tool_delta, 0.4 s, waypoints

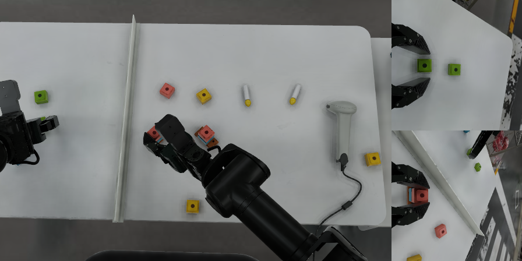R -110 1102 354, -53 64 55, 72 0 70, 31. L -426 1132 391, -11 87 48, 97 0 23, 55. Camera 1155, 0 95 31, 100 0 0

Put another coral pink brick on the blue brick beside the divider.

R501499500501500500521 L498498505499500500464
